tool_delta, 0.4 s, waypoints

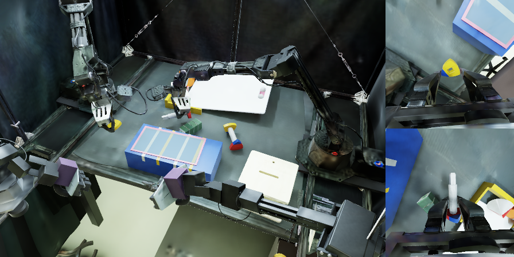R -63 749 881, -19 98 6, -25 -11 96, 20. L -296 701 768, 18 97 13, 25 8 -97, 48. Camera 800, 0 68 73, 100 0 0

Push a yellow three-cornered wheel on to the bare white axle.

R516476449549538498480 L593505448512537550456
